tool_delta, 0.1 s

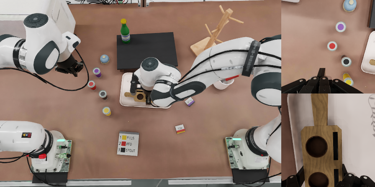R 34 1008 359, 1 100 -1, 8 1 100, 71. L -323 776 394, 0 100 0, 99 0 14, 1. Camera 1037, -1 94 35, 100 2 0

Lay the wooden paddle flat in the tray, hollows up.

R509504499499502499460 L500500500500500500499
